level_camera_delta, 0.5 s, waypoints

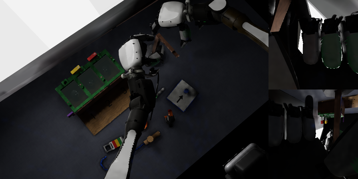R 133 1155 469, -24 78 -58, 89 -7 -46, 95, tips 25 134 70, 27 12 78, 19 75 5, 35 73 -7, 50 72 -24. L 78 1055 406, 74 -3 67, -67 -4 74, 28, tips 39 -105 66, 38 -51 69, 19 -76 8, 34 -74 -5, 46 -74 -24. Camera 1218, 0 97 22, 100 0 0

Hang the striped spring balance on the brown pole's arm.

R500500500500500500500 L412550325469516533520t499493501i500506501
